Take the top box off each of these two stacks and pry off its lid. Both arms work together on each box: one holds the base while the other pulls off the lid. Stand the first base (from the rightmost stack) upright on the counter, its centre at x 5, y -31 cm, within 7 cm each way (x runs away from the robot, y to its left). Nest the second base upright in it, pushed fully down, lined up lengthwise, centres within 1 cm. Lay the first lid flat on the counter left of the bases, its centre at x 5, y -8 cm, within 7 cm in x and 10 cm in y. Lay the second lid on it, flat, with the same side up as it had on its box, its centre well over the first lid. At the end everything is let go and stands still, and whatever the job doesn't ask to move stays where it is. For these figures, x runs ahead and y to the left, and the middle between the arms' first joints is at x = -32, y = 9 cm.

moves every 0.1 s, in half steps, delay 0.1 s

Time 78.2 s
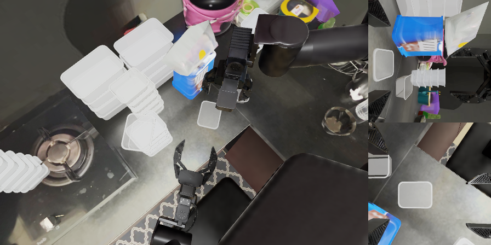C571 R528680331502600500404502526098e612605324 L511704306526500597597500474098e478659180

R439458455
R444462461
R466478476
R462482478e460492516
R451480473500498500500e442490520
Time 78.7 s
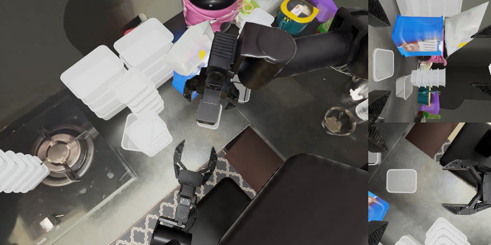C571 R515672321500600500403500525102e600611327 L511704306526500597597500474098e478659180

R437472468
R464482482
R461488482500496500500
R448490480e435482513
R432488472500496500500e421474515
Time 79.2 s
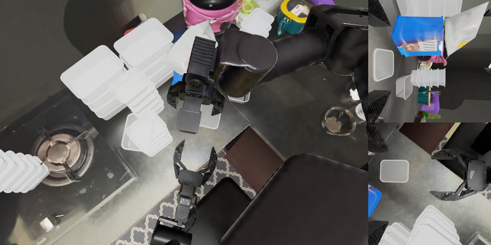C571 R503669314500600499403500522102e587611330 L511704306526500597597500474098e478659180

R458488490
R456492489502496501500
R443496484
R430496478500496500500e421472501
R460498487e452462505
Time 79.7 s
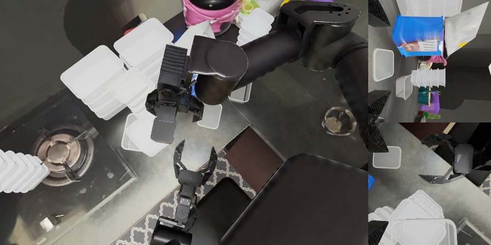C571 R489668309500600499402500519102e571608331 L511704306526500597597500474098e478659180

R456492496504496501500
R440498487
R433498480500496500500
R458498487e455470495
R466498493502498501500e465462497
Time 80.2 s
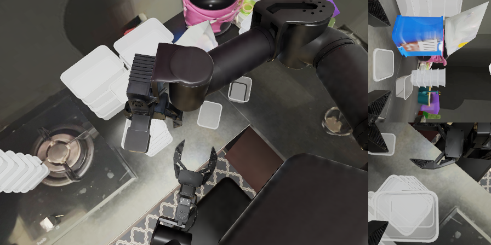C571 R476668304500600499401501516102e557604330 L511704306526500597597500474098e478659180

R466494500
R467496494503498500500
R473498493
R477498494500498500500
R483498496e482474497
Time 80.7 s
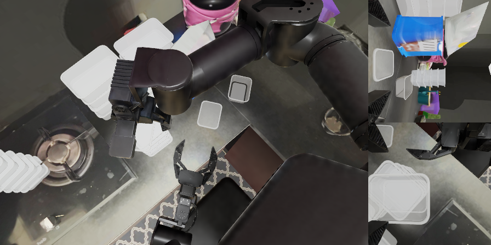C571 R469668303500600500401500514102e549599328 L511704306526500597597500474098e478659180

R485498497e484470498
R485494504
R487496501
R488498499
R488498499500498500500
